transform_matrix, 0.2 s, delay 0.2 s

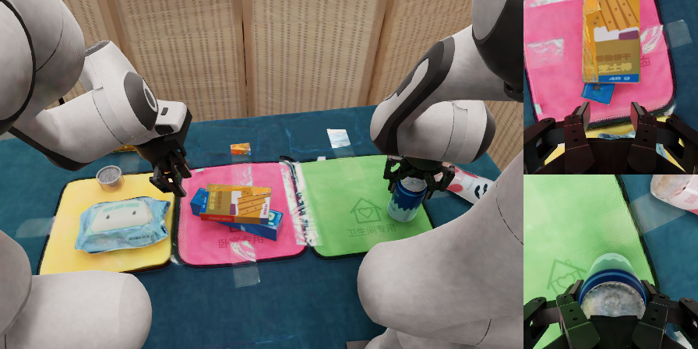R 352 -359 83, 0 0 -100, -37 -93 0, 63. L 382 146 125, -5 -29 -96, -99 16 0, 47. Camera -183 -1 771, 66 -3 -75, -7 -100 -2
right matrix: 0.930 -0.367 0.001 0.352 -0.367 -0.930 0.003 -0.359 0.000 -0.004 -1.000 0.083; gripper: 0.063
left matrix: -0.153 -0.987 -0.049 0.382 -0.943 0.160 -0.291 0.146 0.295 0.001 -0.955 0.125; gripper: 0.047

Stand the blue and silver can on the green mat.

right matrix: 0.931 -0.366 0.006 0.354 -0.366 -0.931 0.004 -0.359 0.004 -0.005 -1.000 0.084; gripper: 0.029
left matrix: -0.153 -0.987 -0.050 0.383 -0.943 0.161 -0.290 0.146 0.294 0.003 -0.956 0.125; gripper: 0.046
